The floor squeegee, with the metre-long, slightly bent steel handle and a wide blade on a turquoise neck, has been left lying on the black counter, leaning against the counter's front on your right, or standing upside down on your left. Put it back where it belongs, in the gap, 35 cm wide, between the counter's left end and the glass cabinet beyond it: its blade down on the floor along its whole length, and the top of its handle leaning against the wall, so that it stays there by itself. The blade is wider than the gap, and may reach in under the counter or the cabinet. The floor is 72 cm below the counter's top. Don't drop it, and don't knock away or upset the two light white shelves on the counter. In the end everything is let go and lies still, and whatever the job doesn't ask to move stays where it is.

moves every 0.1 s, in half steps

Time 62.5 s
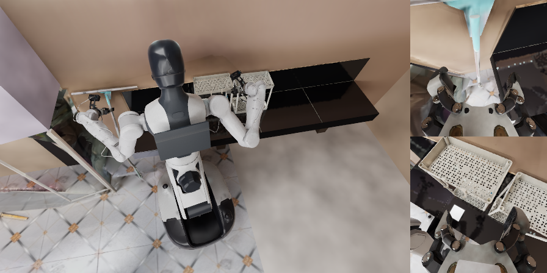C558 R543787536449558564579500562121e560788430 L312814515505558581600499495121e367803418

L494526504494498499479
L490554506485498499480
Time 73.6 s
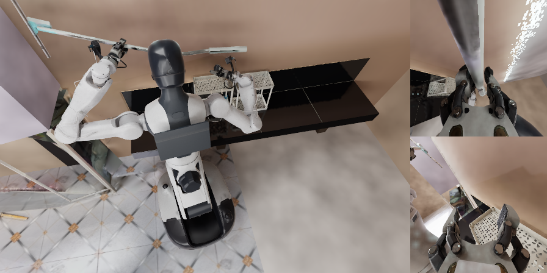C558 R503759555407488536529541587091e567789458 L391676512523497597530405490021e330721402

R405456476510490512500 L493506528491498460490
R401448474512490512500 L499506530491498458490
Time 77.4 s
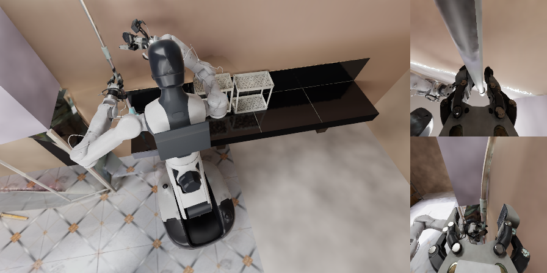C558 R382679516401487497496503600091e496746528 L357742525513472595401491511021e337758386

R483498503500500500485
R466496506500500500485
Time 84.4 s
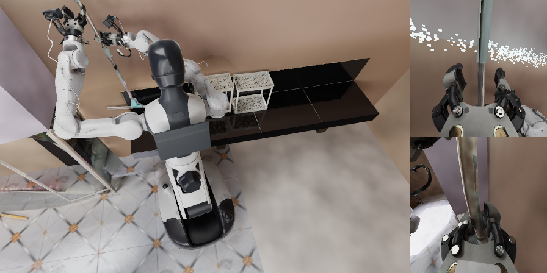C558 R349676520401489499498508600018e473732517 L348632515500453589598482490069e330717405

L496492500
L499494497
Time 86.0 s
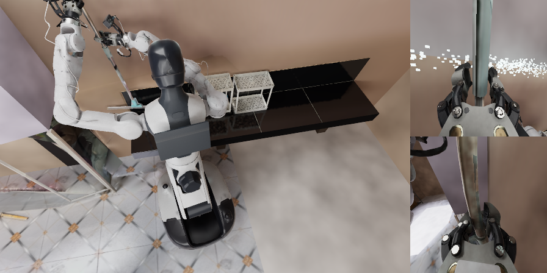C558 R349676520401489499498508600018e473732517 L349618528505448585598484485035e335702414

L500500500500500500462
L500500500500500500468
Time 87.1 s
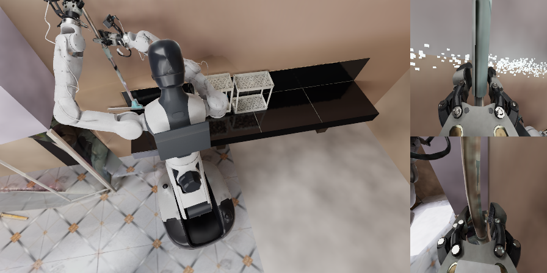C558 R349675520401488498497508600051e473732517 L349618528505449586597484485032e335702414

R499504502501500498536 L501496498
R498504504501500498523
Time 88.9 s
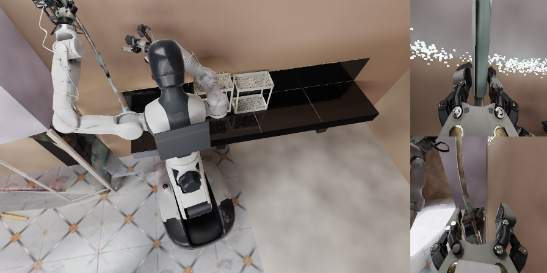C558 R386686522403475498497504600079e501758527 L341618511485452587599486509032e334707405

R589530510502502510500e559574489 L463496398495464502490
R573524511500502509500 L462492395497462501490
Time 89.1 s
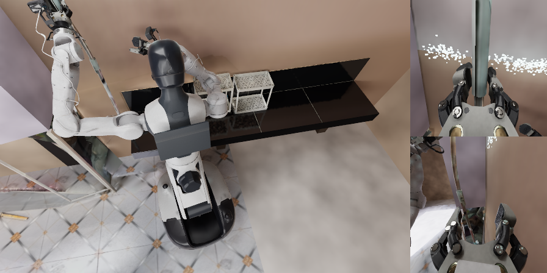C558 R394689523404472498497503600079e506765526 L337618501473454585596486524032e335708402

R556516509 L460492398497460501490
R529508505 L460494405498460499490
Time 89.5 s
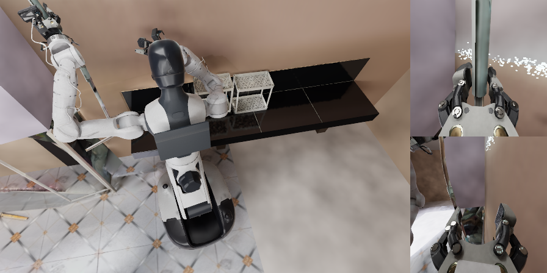C558 R399690524404471498497503600079e511769525 L327616481449456574585487551032e336710396

L446500414498460499490
L436508420500460500490
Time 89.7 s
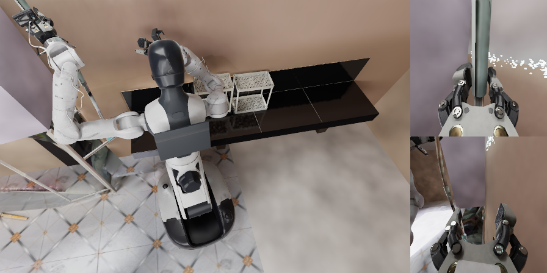C558 R399690524404471498497503600079e511769525 L321616472438456565576487563032e336711395

L428514423499460502490
L423534438498462504490
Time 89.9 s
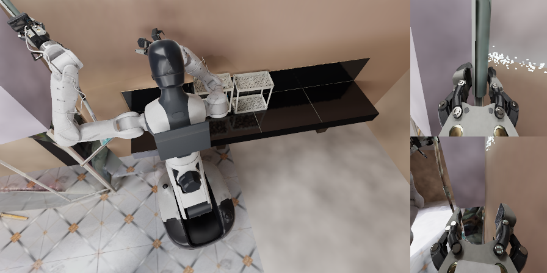C558 R399690524404471498497503600079e511769525 L313617463430455555566487574032e335714394

L422550449498464504490
L429570472496470500490
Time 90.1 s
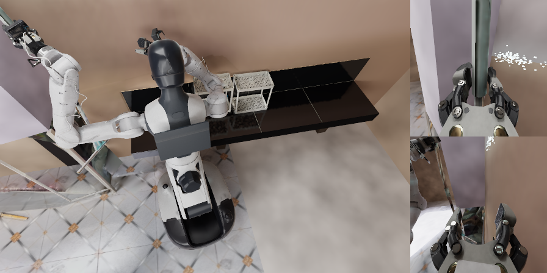C558 R399690524404471498497503600079e511769525 L305623458423454545555488583032e333720395

L440580486496474500490
L449592500496478498490
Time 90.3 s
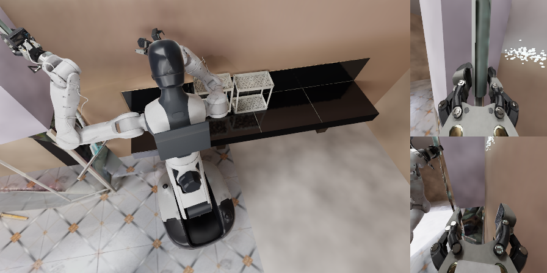C558 R399690524404471498497503600079e511769525 L298631455419454537546489588032e330728398

L452598508497482496490
L455608518497484496490
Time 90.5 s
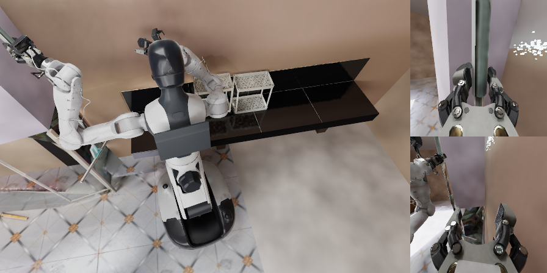C558 R399690524404471498497503600079e511769525 L293640455416455530539489591032e328738403

L458618522497484496490
L465626527498486495490
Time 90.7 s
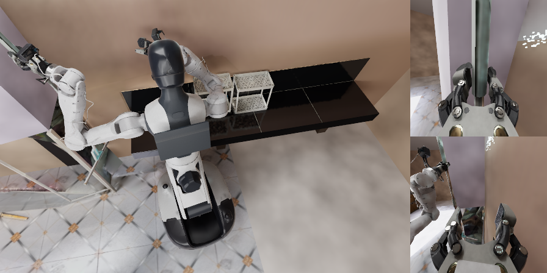C558 R399690524404471498497503600079e511769525 L289652456414455525533488594032e328750408

L469626527497486496490
L477626529496488498490
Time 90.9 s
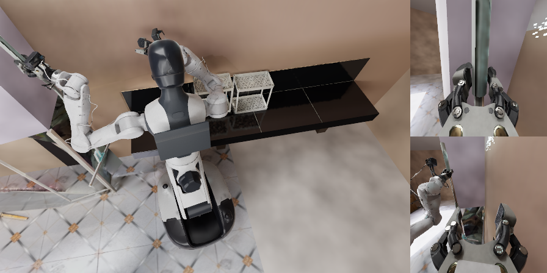C558 R399690524404471498497503600079e511769525 L285664458412456520528488595032e330761410

L482626529497488496490
L484628528497490496490
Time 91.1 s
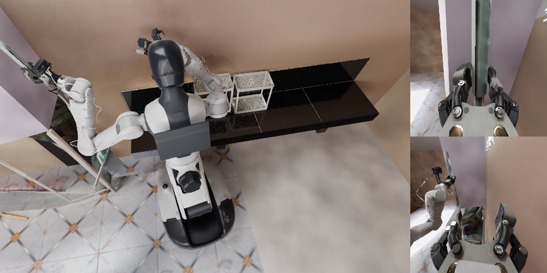C558 R399690524404471498497503600079e511769525 L283676460411457515523488597032e335771411

L485626531496492498490e562602506
L488628530496492498490e573602509
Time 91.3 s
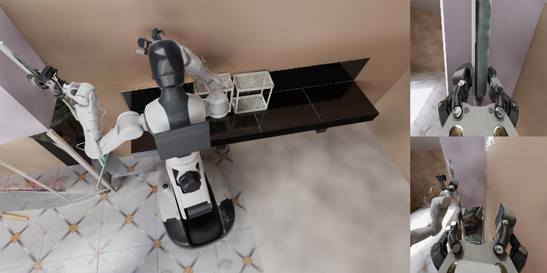C558 R399690524404471498497503600079e511769525 L281688462411456512519488598032e341781411

L492630530497496496490
L499630524
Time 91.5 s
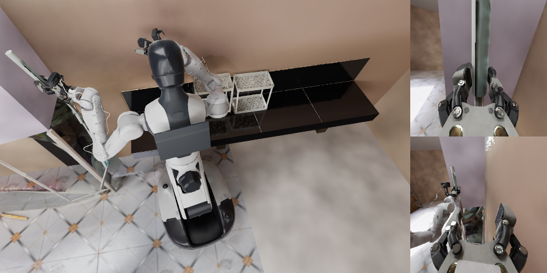C558 R399690524404471498497503600079e511769525 L281700464411456511517488598032e349790410

L502630519
L506614514e600568495
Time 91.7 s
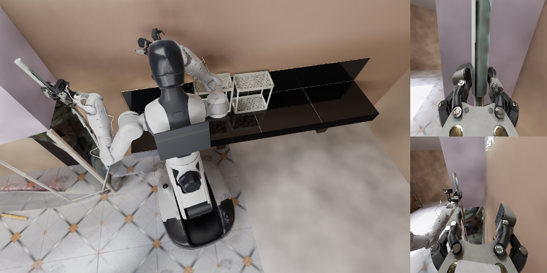C558 R399690524404471498497503600079e511769525 L281712466411456511518489598032e358796408

L506598510497504496490e596558504
L506572505500504496490
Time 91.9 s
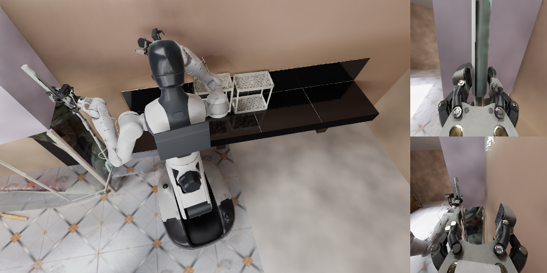C558 R399690524404471498497503600079e511769525 L281721467410457512519489598033e366801408

L506554501
L505526503
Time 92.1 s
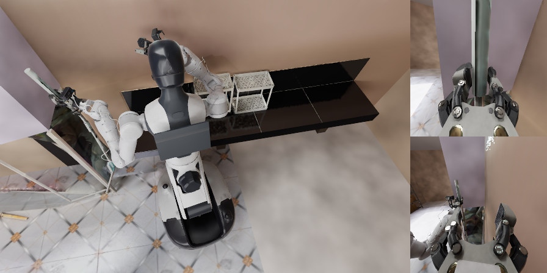C558 R399690524404471498497503600079e511769525 L282725466410458513519489598032e370803407

L504510502e518508504
L504502502e513506506
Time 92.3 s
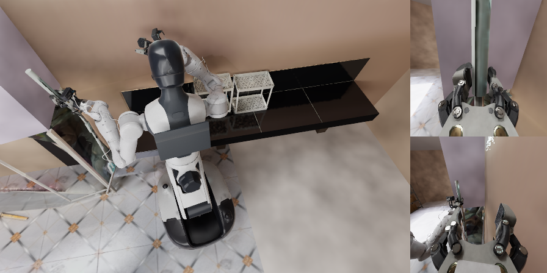C558 R399690524404471498497503600079e511769525 L282726467410458513519490598032e371803407

hold
L504496500
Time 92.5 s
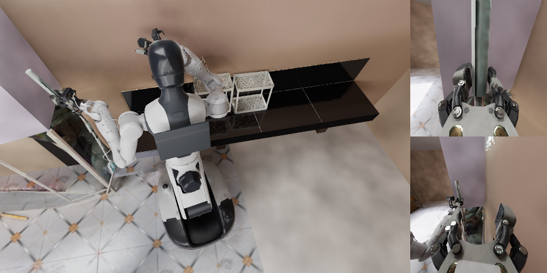C558 R399690524404471498497503600079e511769525 L282726467410458513519489598032e372804407

L504498500
L504498502
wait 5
L504524500500504500490
L510546498500506500490
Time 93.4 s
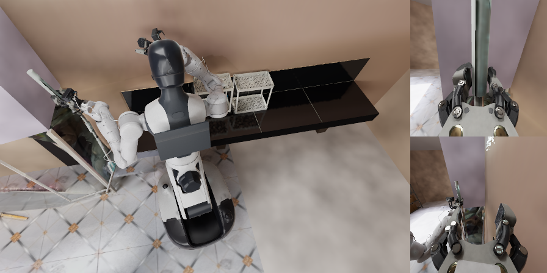C558 R399690524404471498497503600079e511769525 L283728467411457514521489597032e375804406

L519584494500510500490
L528608493499514502490e608512452
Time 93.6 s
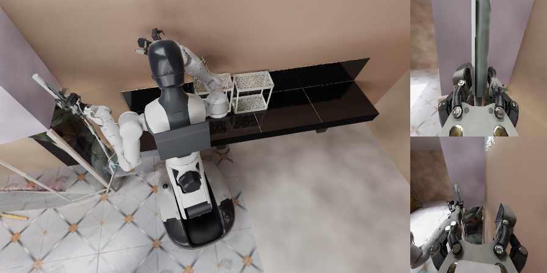C558 R399690524404471498497503600079e511769525 L286736467412456519526488596033e383805402

L536620484496518500490e620500441
L542620478496520498490
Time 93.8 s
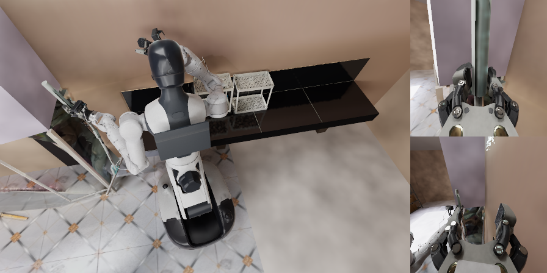C558 R399690524404471498497503600079e511769525 L290747466415455526534489593033e395805396

L551612469496526500490
L558606468494532499490
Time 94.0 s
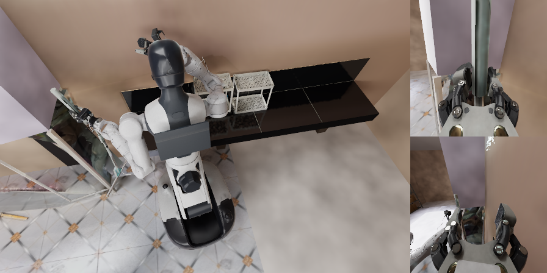C558 R399690524404471498497503600079e511769525 L297757464419454536545489589032e405801388

L560596463492532498490
L563590462495534497490
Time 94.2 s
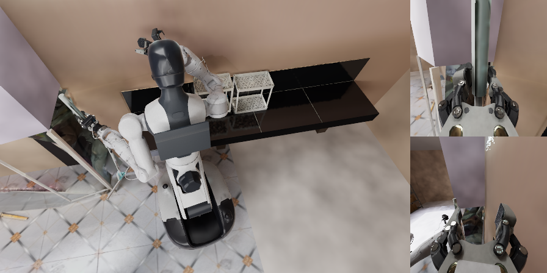C558 R399690524404471498497503600079e511769525 L304766461424454547556491582032e412795380

L560580469495536496490
L553574473495536496490
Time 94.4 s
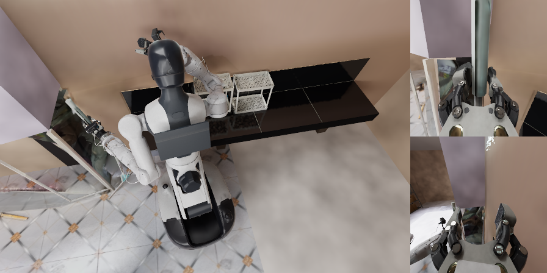C558 R399690524404471498497503600079e511769525 L310773459431455557567490573032e415790374

L550568484495536496490
L547562494495536496490
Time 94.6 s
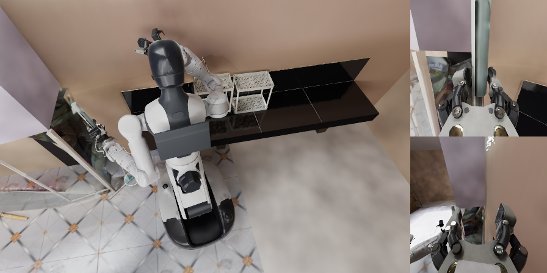C558 R399690524404471498497503600079e511769525 L316779458439456567577490563032e415785370

L544558510496536494490
L540556519497536492490
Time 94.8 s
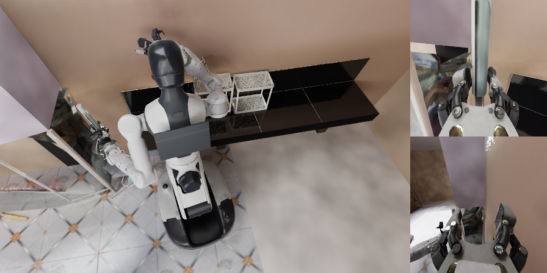C558 R399690524404471498497503600079e511769525 L321784460448458575584489553032e412784367

L534552536499538493490
L526548546501538494490
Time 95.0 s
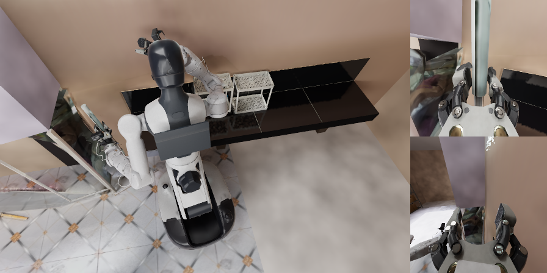C558 R399690524404471498497503600079e511769525 L324789464458459581591487540032e407784366

L508544557505538494490
L492544563505538494490
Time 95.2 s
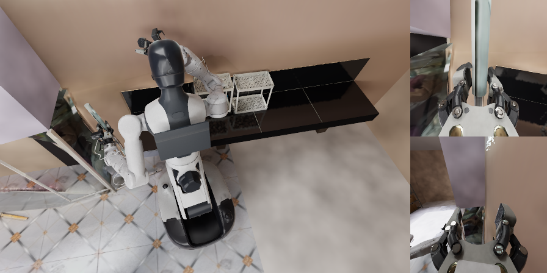C558 R399690524404471498497503600079e511769525 L326794470470459586595484526032e398787368

L462546568505538494490
L441550571503536493490
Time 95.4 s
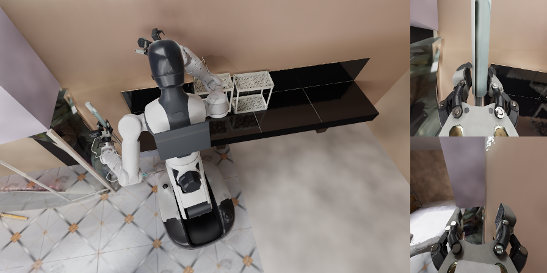C558 R399690524404471498497503600079e511769525 L322799478481458589598482512032e387791373

L425554563500526496490
L421558553498520499490
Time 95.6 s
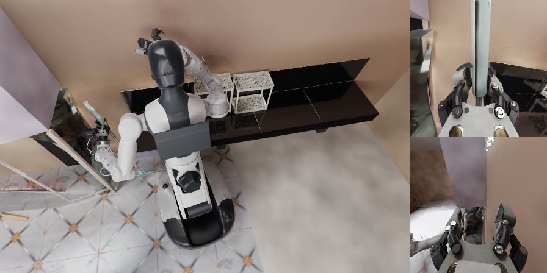C558 R399690524404471498497503600079e511769525 L316805484490458590598481502032e375793381

L438564532498508499490e411504568
L455566518e436500553
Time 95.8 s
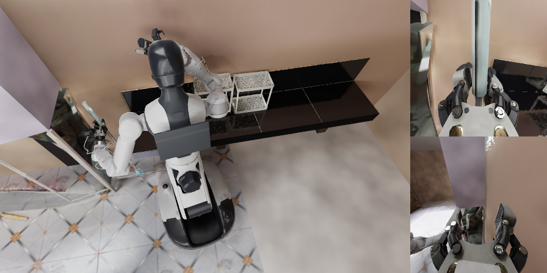C558 R399690524404471498497503600079e511769525 L310810487492458590598481500032e367794388

L482564514
L489556513496500498490
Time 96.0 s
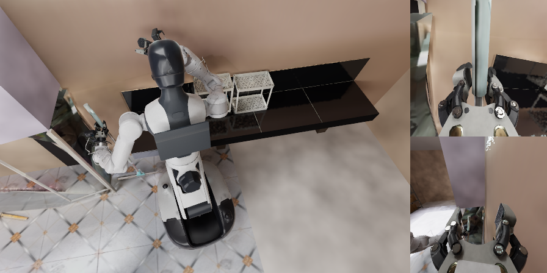C558 R399690524404471498497503600079e511769525 L309817488492459591598481500032e364795392

L489536508
L491524505
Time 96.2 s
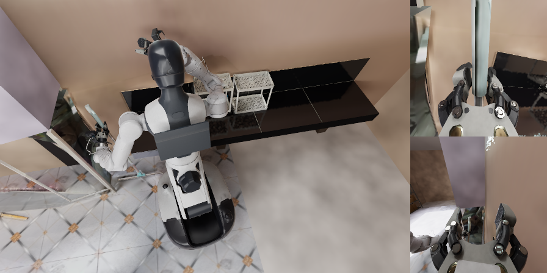C558 R399690524404471498497503600079e511769525 L309820489492460591598480500032e363796395

L490512520496498498490e481494515
L487506536495498497490e480492515
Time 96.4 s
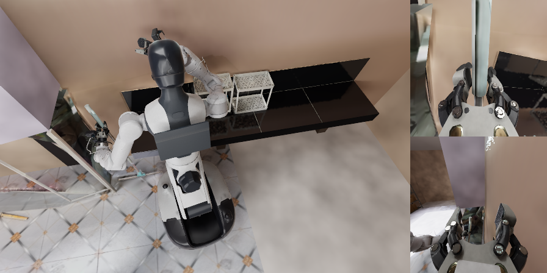C558 R399690524404471498497503600079e511769525 L308821492491461591598480501033e362796397

L489508564491502500490
L483508581489500499490
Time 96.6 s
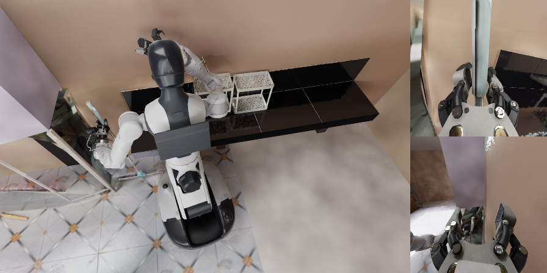C558 R399690524404471498497503600079e511769525 L307822499492464593598479500033e360796401

L479510585489498499490
L480512586490498497490
